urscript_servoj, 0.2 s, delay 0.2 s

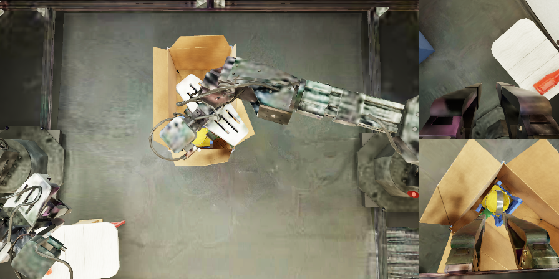R joints -17 18 -12 18 74 -65, 81 12 173, -23 23 -95, 71 70 0, 25. L joints -27 -41 37 1 73 9, -94 272 231, -14 -32 -94, -81 58 -8, 19. Camera -11 -10 848, 10 1 -99, 1 -100 -1
servoj([-0.3027, 0.3211, -0.2105, 0.3071, 1.2940, -1.1366]) # right
rq_move(133) # right
servoj([-0.4786, -0.7204, 0.6542, 0.0173, 1.2671, 0.1520]) # left
rq_move(162) # left

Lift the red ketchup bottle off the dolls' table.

servoj([-0.3096, 0.1183, -0.0736, 0.3076, 1.2855, -1.0308]) # right
rq_move(127) # right
servoj([-0.6181, -0.6837, 0.6749, 0.0280, 1.2896, 0.2041]) # left
rq_move(132) # left
